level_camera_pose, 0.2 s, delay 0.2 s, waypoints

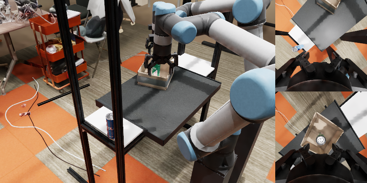R 123 710 1371, 1 100 0, 98 -1 17, 85. L 102 586 934, -1 100 2, 99 1 15, 85. Camera 903, 0 59 81, 100 0 0
R531677593501600500598499517085 L525646483499600502599501515085

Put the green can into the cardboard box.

done
